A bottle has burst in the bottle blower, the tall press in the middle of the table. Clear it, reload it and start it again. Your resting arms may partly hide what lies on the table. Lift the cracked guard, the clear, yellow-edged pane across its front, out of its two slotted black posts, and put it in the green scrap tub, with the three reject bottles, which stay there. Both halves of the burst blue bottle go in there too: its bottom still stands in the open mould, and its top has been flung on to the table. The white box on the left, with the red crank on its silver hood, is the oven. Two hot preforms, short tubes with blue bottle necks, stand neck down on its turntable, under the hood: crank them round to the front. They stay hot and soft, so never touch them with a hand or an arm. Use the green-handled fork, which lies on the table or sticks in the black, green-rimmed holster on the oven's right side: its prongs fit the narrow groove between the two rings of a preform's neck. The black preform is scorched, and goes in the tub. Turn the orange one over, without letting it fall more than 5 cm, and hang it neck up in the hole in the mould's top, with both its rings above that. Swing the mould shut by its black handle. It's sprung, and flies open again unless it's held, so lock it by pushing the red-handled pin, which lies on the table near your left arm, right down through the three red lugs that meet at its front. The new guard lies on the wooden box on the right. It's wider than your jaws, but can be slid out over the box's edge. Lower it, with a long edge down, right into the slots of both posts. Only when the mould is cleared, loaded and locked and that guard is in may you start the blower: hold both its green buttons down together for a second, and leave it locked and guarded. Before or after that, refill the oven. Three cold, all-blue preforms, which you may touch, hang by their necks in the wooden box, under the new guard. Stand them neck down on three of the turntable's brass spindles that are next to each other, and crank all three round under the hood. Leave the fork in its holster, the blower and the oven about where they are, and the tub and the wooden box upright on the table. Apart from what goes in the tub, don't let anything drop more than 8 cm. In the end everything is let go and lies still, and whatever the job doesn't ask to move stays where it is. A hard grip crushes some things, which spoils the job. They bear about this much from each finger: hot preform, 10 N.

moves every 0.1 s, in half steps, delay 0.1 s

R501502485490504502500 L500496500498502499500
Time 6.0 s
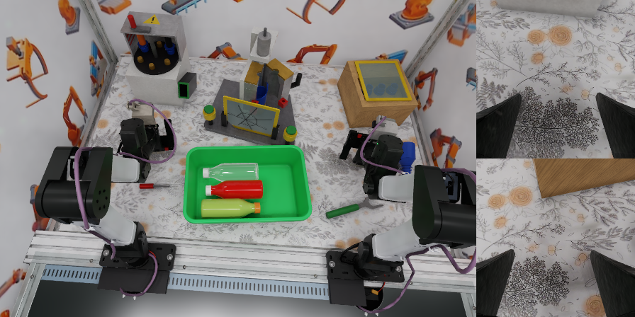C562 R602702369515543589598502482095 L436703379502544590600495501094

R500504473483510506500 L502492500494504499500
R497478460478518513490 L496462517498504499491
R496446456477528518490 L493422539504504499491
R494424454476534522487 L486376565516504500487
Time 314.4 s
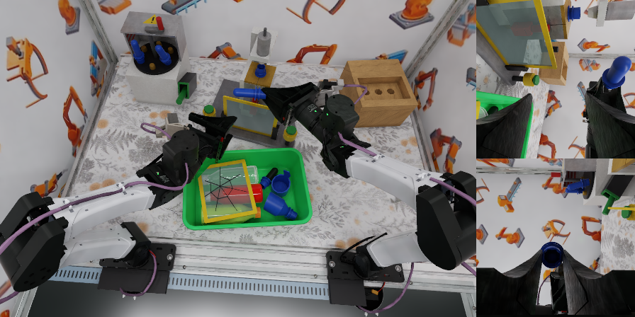C562 R520641372438500578499600500025 L498660358537520591517402514066

L496350526538484458500
L497352523536486461500
L499356521534488461500
L499356521534488461500
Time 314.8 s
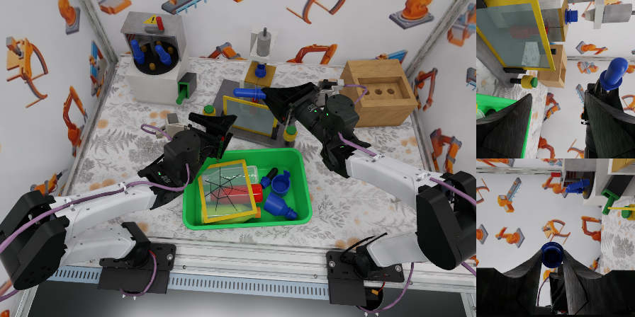C562 R520641372438500578499600500025 L498659359535518592516402513066

L507370515533490464500
L514396507528492469500
L518426500521496477500
L516442500516498482500
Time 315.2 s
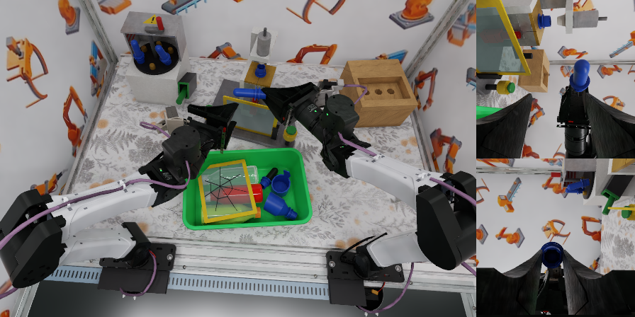C562 R520641372438500578499600500025 L500649361533508594507400506066

L515444501516498482500
L515442501516498480500
L516444500516498480500
L513444501516498482500
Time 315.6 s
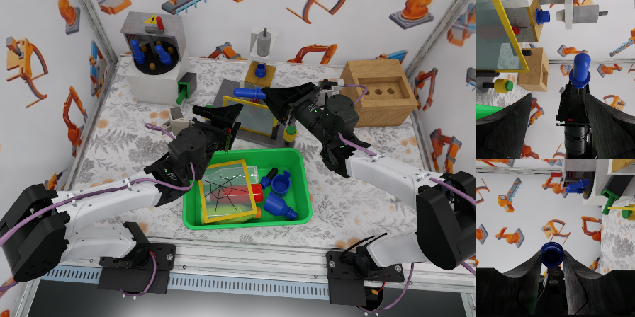C562 R520641372438500578499600500025 L503649360533508594508400506066

L507442503516498480500
L501442504516498480500
L501442504516498480500
L501444504514498482500
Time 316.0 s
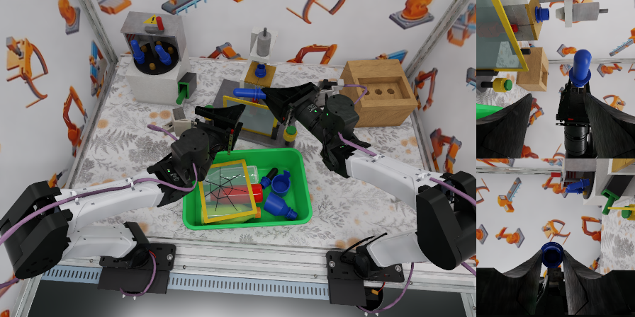C562 R520641372438500578499600500025 L504649360533507594507400505066

L500444502514500482500
L502450501514500482500
L500460500511500485500
L500470500510500490500
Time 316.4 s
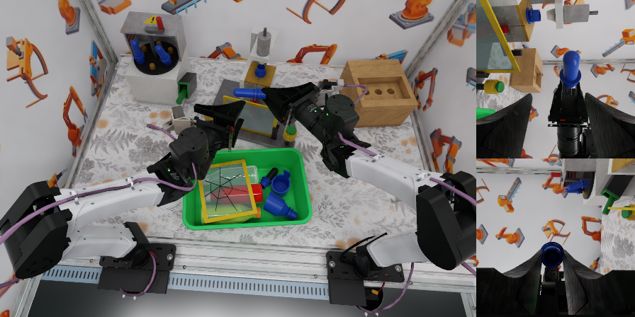C562 R520641372438500578499600500025 L504645360532503595503400502066

L500480500506500492500
L500488500
hold
hold
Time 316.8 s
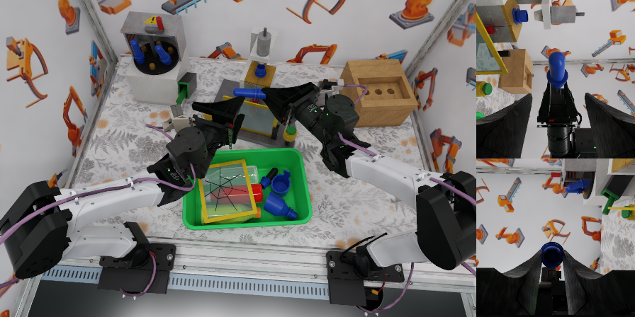C562 R520641372438500578499600500025 L504641360532498595498400498066

L502506500
L502508500
L500508500
L500506500
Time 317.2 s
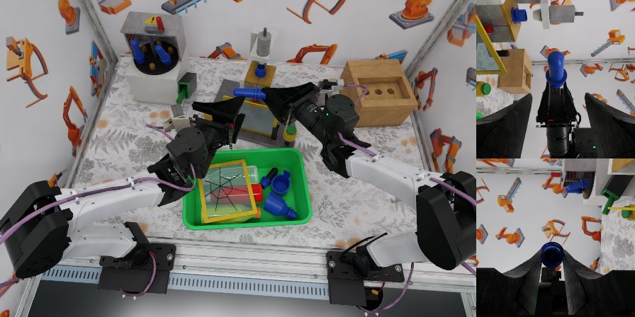C562 R520641372438500578499600500025 L504641360532497595498400498066

L498504500
L498504500
L498504500
L500504500
L505502503499502502500
L512502507500506500500
L518500523500508500500
L521496536500508500500
L517482531503508497500
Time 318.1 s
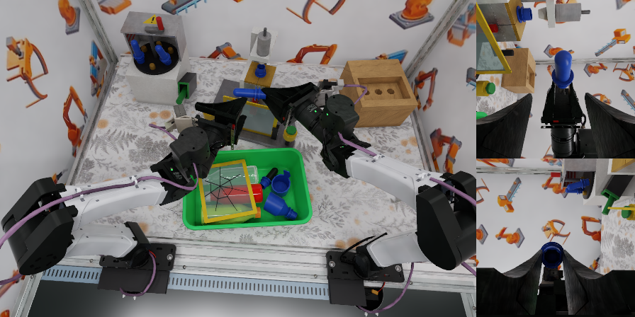C562 R520641372438500578499600500025 L506644363533500594501400500066

L511478528503506497493
L510480524503506497493
L509482529503504497495
L508488527
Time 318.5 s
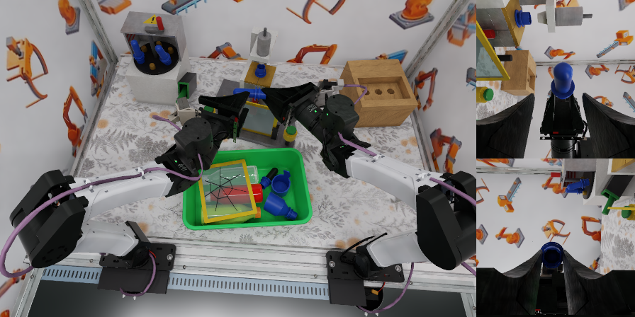C562 R520641372438500578499600500025 L507643366533500594501400500060

L507488523
L506484515503504497500
L506480515503504495500
L504480518503504495500
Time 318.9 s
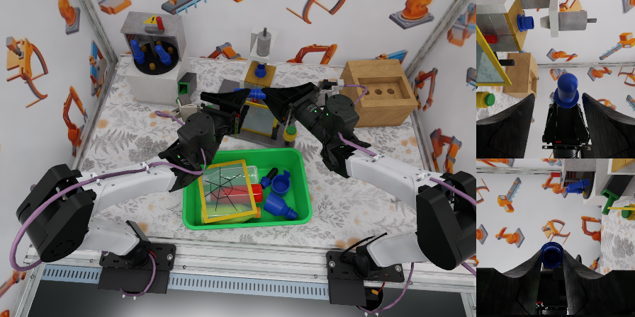C562 R520641372438500578499600500025 L507644369533501594502400501060

L505484521503502497500
L504488518
L505488511
L502484508503504497500
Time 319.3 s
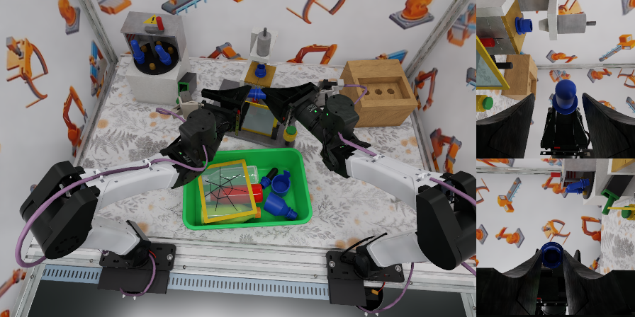C562 R520641372438500578499600500025 L508644371532501595502400501060

L502482508503504497500
L501482506503504497500
L501484506503504497500
L503490503
L502494501
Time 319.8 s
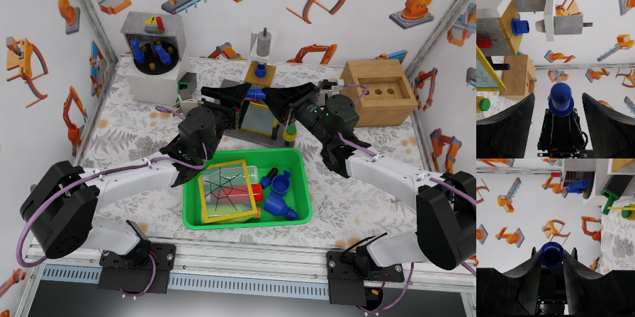C562 R520641372438500578499600500025 L508642372533500595501400500060

L502496501
hold
hold
hold
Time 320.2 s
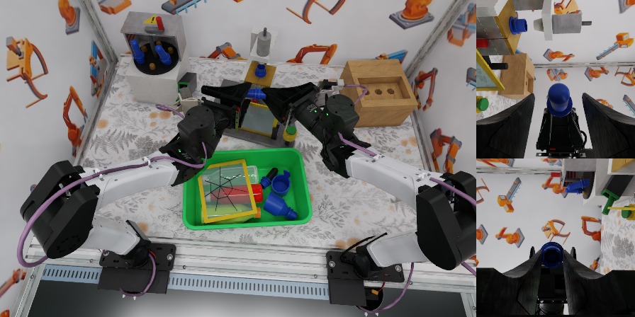C562 R520641372438500578499600500025 L508642372534500594500400500060

hold
L500500500500500500460
L500500500500500500460
L500500500500500500466
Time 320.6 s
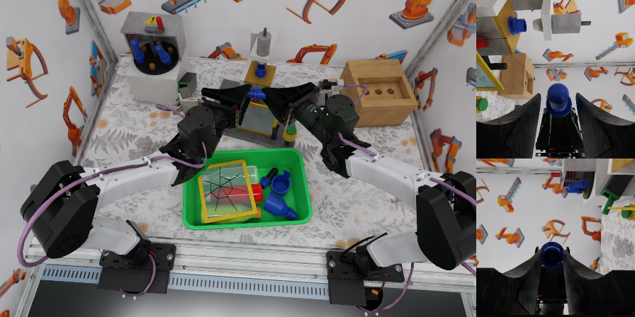C562 R520641372438500578499600499025 L508642372534499594500400499022

L500502500500500500488
L500502500500500500489
L500502500500500500489
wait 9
R500498498500500500514
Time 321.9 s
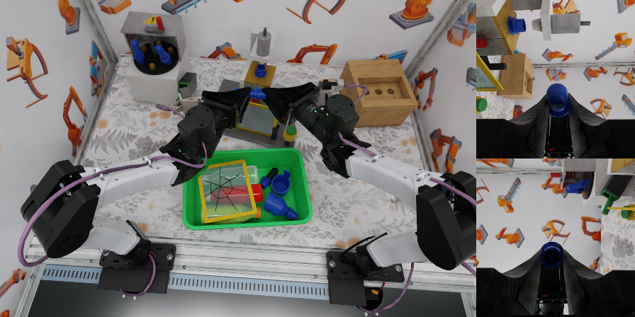C562 R520641372438500578499600499025 L508642372534499594500400499022

R497496497500498500508
R506500482500496498513 L503504495499502502490
R516504470498496499505 L506504492499506502490
R533510447495496497508 L484508491497508503490
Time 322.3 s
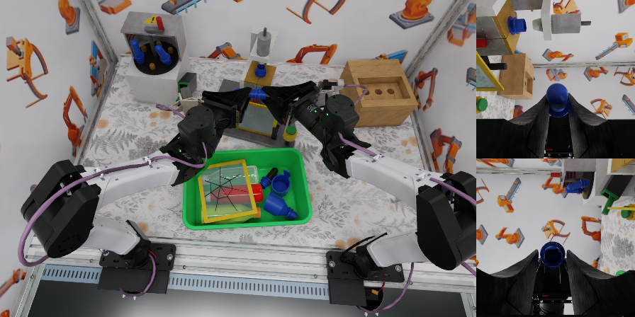C562 R520642372438500578499600499037 L508642372534499594500400499022

R543512430495494497500 L459512493495510505490
R540512442495496497500 L453514492495508505490
R545508445497498497512 L449514491495508513490
R546510442498498499512 L455516490495508522490
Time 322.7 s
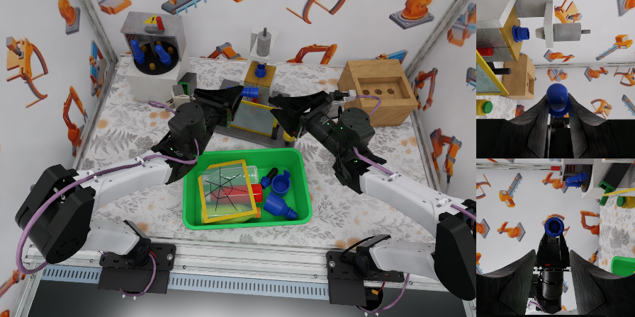C562 R526641362437500578499600500044 L503642374536500593500400500022

R552512441498500499507 L454524494494508526490
R549506444500500498506 L445526502496506538490
R540506452500500498506 L441528510499506548490
R525512467 L436524517499506556490
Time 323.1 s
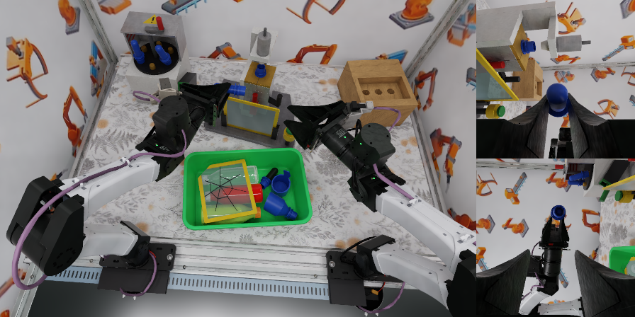C562 R536639353439496579498600503059 L492644378535505593513401500022

R510520483493498496500 L437514521501508559490
R501524494491496496500 L439496522505508558490
R500524498491498496500 L439492520508510560490
R501520498493498497500 L437498521506508560490
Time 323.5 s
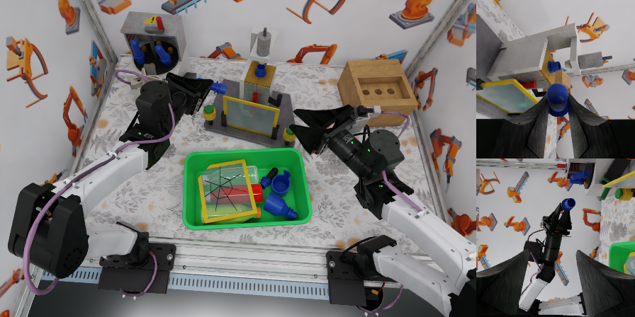C562 R537639351439497579498600503059 L481645383533512594536407500022

R501518498495498497500 L436502523506508560490
R501516498 L436506525504508561490
R500510498 L436512527502508561490
L437514529500508564490
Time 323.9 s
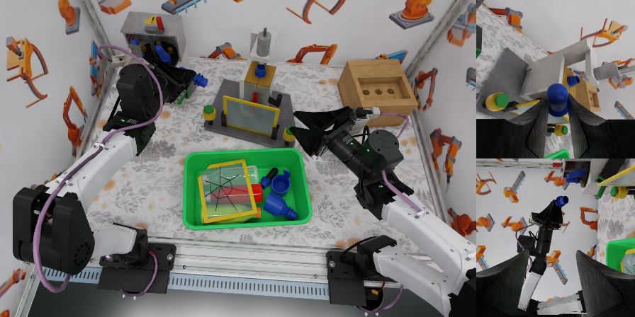C562 R537641351438499578499600500059 L469643389529515594559419495022

L437512529502506563490
L435510529502506563490
L433510528502506561490
L431508530502506561490
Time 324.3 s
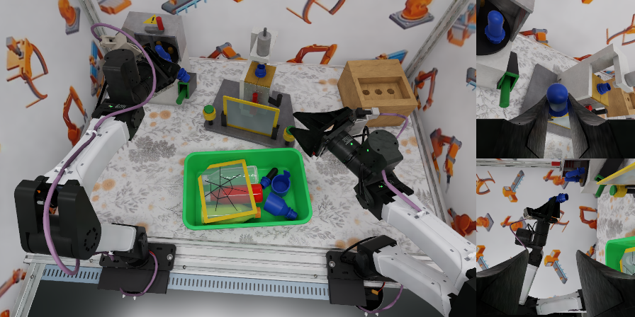C562 R537641350438500578499600500059 L458644396524520595579439493022

L431506530502504561490
L431504530502504563490
L429504531502502563490
L430500535504502561490
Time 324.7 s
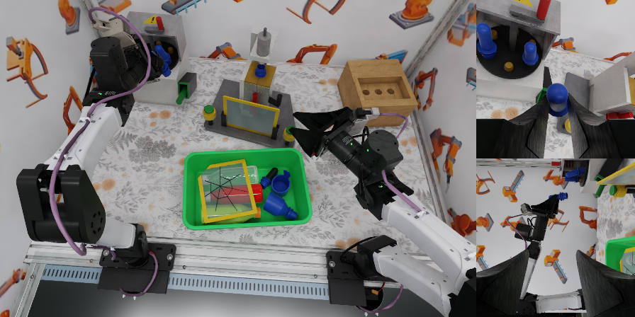C562 R537642350438500578499600500059 L446644402518523596593463491022

L432498536505502558490
L444496542503500551490
L455496545504500542490
L474498549503500532490
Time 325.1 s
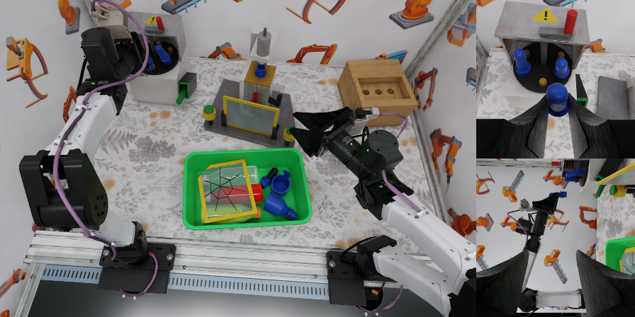C562 R537642350438500578499600500059 L436644409512524596599488491022

L486502546503498522490
L492498535503498514490
L497492531504498509490
L502484528506498507490
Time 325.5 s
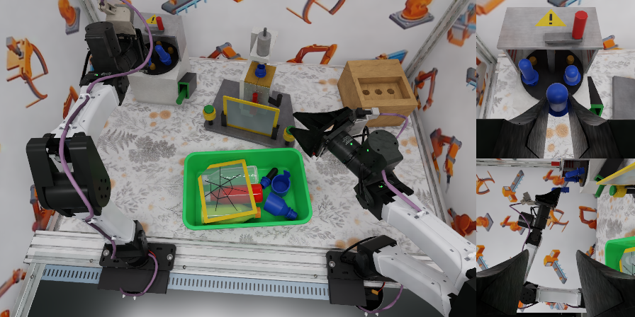C562 R537642350438500578499600500059 L434648415512527596599496489022

L505482530506498507490
L506486525505498505490
L503490522503496505490
L507490521503498505490
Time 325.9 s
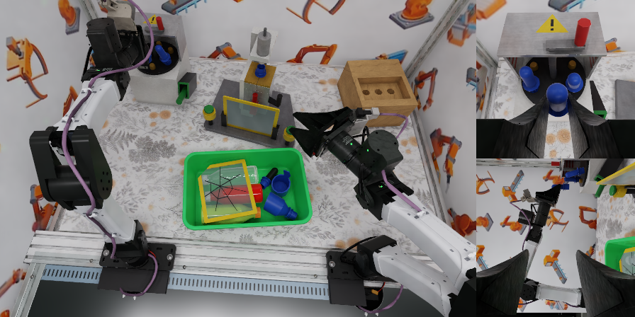C562 R537642350438500578499600500059 L434648419512526596599497489022

L509488522503498505490
L511488522
L512490516
L509490510
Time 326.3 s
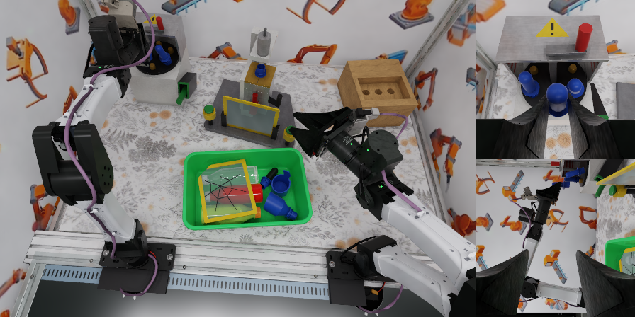C562 R537642350438500578499600500059 L434648422512526596599497488022

L506490507
L506488507503498505490
L505488505
L506488507
L505490505
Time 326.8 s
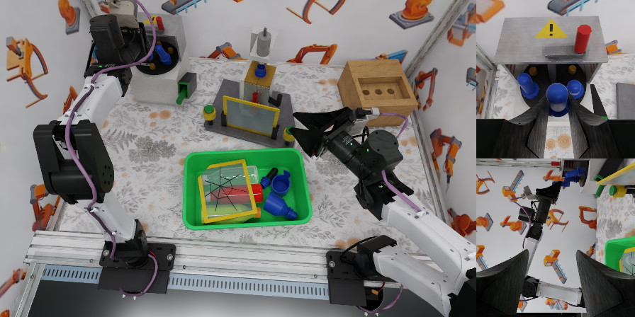C562 R537642350438500578499600500059 L434648422512526596599498488022

L503494503
hold
hold
hold
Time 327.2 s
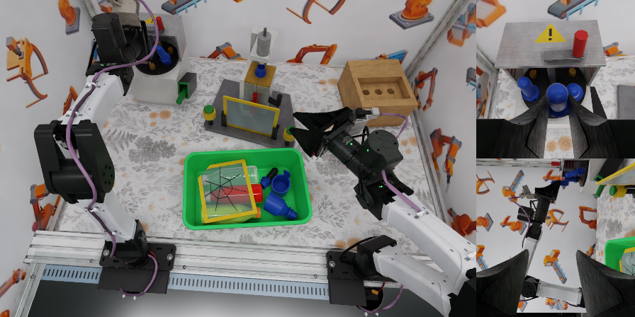C562 R537642350438500578499600500059 L435647423511525596599500489022

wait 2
L504500499
L504502499
L508506500
L513508501498502499490
L515510505
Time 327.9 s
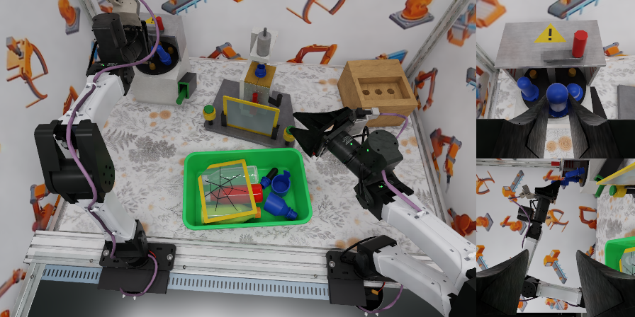C562 R537642350438500578499600500059 L435647423511525596599500489022

L514512507
L510508508498502499490
L508502508
L508498508
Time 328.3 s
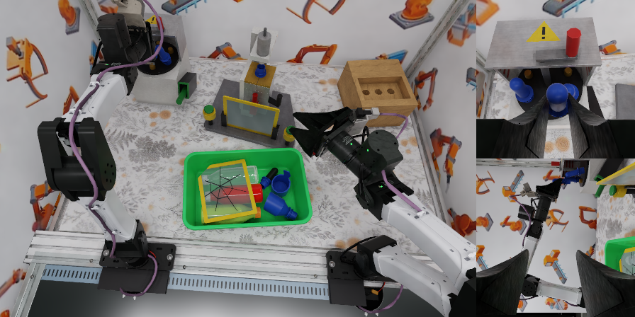C562 R537642350438500578499600500059 L437648424512526596599500488022

L510500506500502498490
L510506506
L508508506
L508504508500502498490
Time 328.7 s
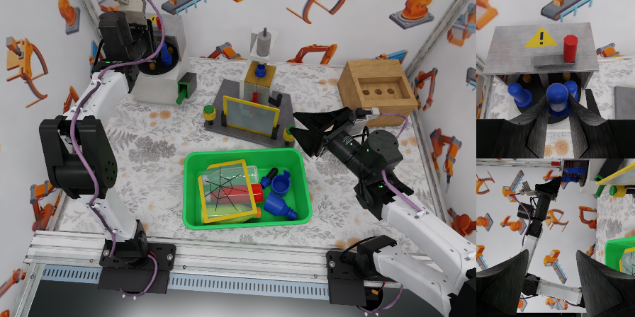C562 R537642350438500578499600500059 L438648425512526596599500487022

L510500506
L507498504
L506496501
L504498499
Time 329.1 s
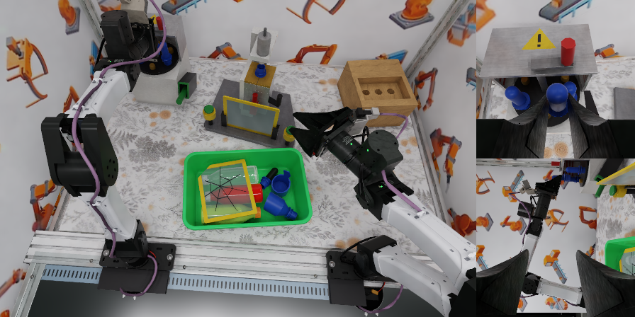C562 R537642350438500578499600500059 L439647426513525596599500487022

hold
L501500496
L498498492
L495498487
L492498483
L489498478500498498490
L491500478
L490502476
L487502472498498499490
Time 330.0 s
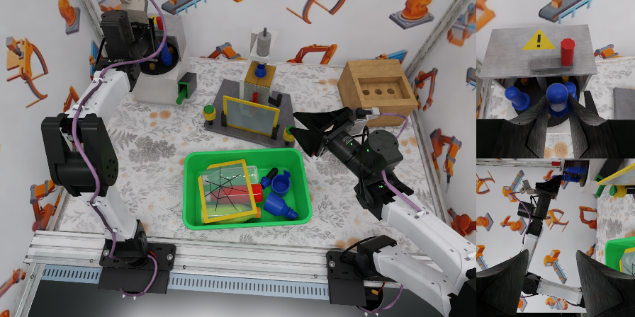C562 R537641350438499578499600500059 L439648426513526596599500486022

L488496474
L488490476
L488488476
L488488476
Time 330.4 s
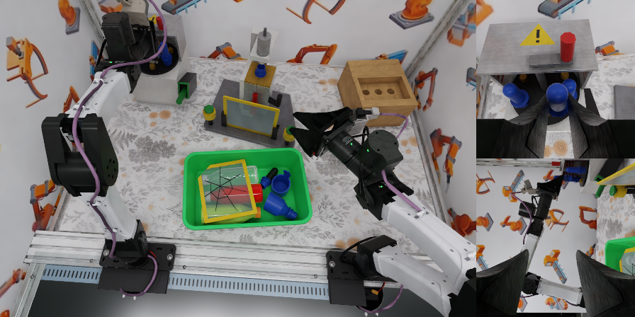C562 R537641350438499578499600500059 L439649426513527595599500486022

L489486480
L491488488
L495498495
L500508498
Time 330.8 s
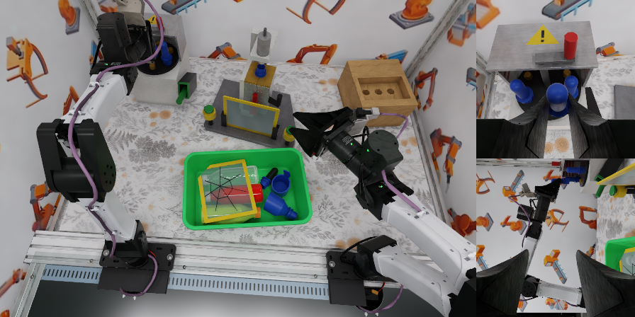C562 R537641350438499578499600500059 L438646423512525596599500488022

L502510500
L502510500
L500506502
L500506502
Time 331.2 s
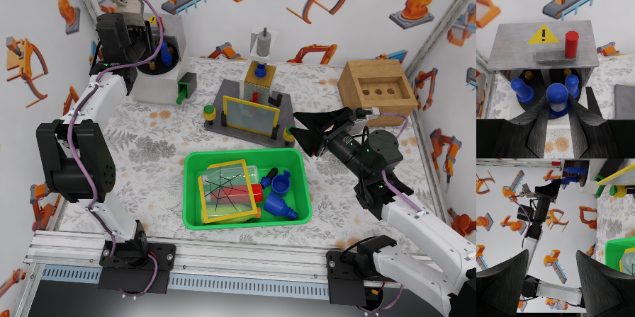C562 R537641350438499578499600500059 L438647423512525596599500488022

L500506502
L500506502
L500506502
L500504502
L500506502
L500504502
L500504502
L500504502
L500504502
L499504504502502500490
L498504509504502499490
L491510512506502501490
L483516516508502500490
L480528519508500500490
L480536519506500501490
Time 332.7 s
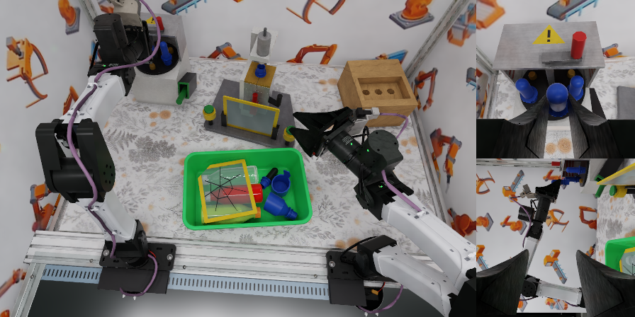C562 R537641350438499578499600500059 L435647424511524596599500489022

L490528517
L497522515504504501490
L503518512506504501490
L504520509504504501490
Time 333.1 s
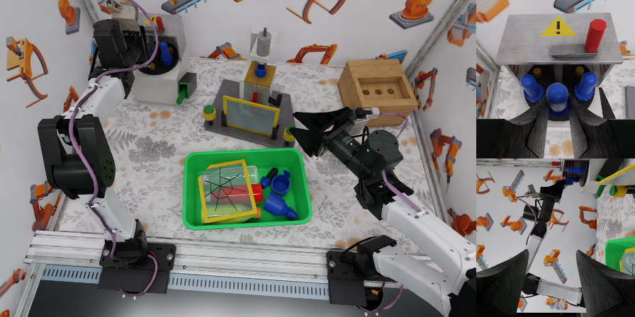C562 R537641350438499578499600500059 L432652425509524597600499491022

L504526509
L504522509
L504522507
L503522505502504501490
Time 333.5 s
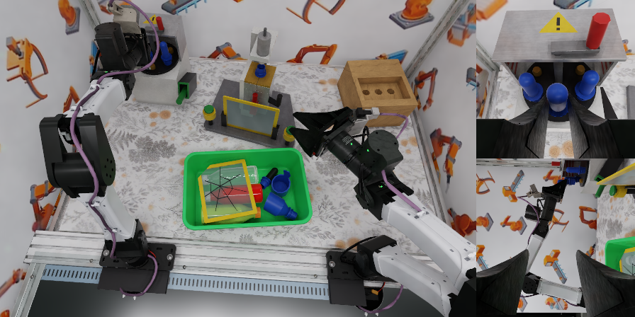C562 R537641350438499578499600500059 L432654425509524597600499491022

L503524505500504502490
L503518505
L503514505
L503512505
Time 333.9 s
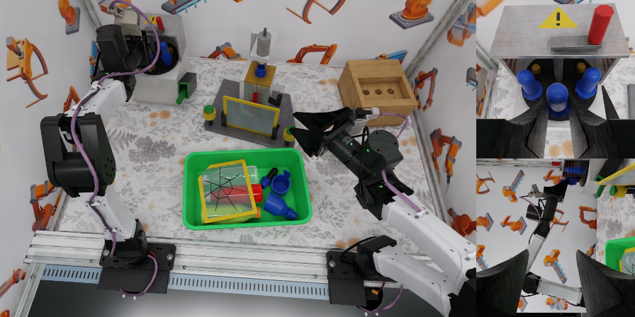C562 R537641350438499578499600500059 L432656425509525596600499491022

L503512505
L503512505
L505512505
L503506503
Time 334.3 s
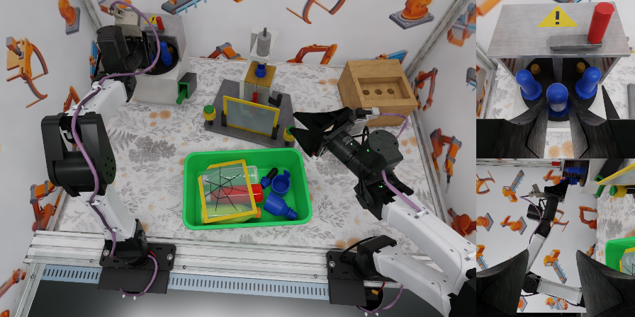C562 R537641350438499578499600500059 L432657425510525596599499490022

hold
L502494501
L500496500
hold
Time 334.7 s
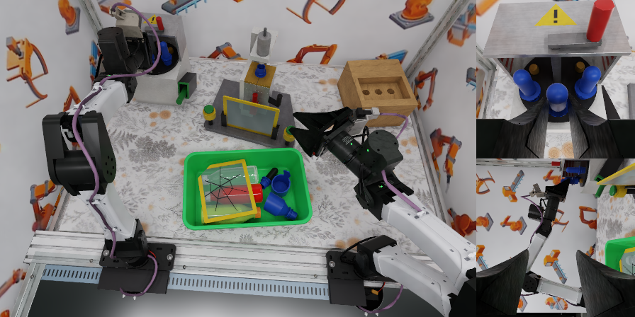C562 R537641350438499578499600500059 L433657426511524596599500489022

hold
hold
L500506500
L500510502498498499490
L501512504
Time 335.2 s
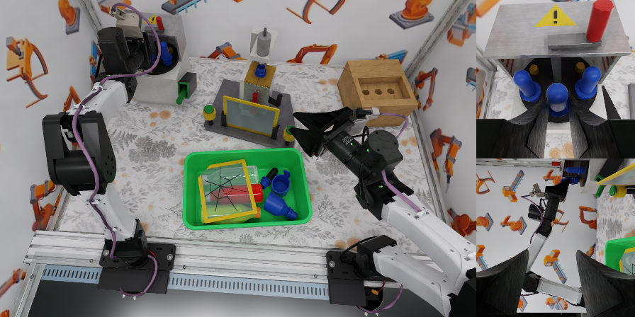C562 R537641350438499578499600500059 L433658426511524596599500489022

L501514506
L501514506
L501510504498498499490
L501512504
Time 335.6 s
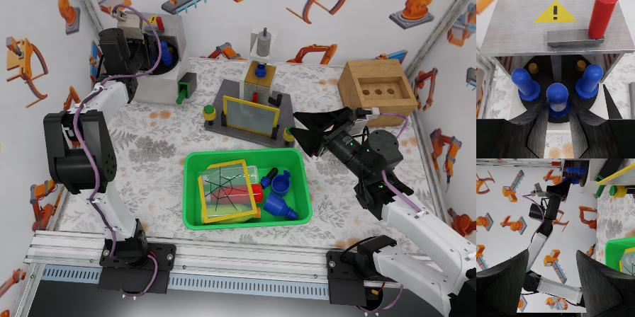C562 R537641350438499578499600500059 L433659426511525596599500489022

L501516504496500499490
L501518504
L501522504494498499490
L501520504
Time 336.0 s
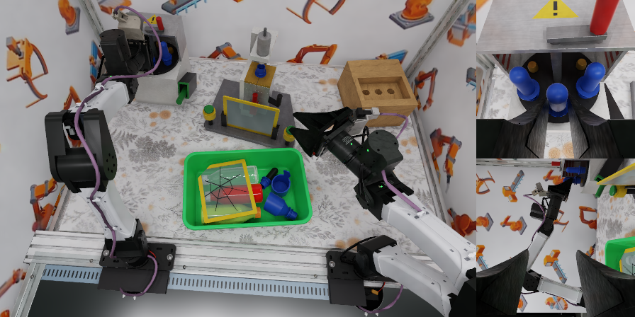C562 R537641350438499578499600500059 L433661427511526596599500489022

L500518502
L500512502
L500510500
L500508502
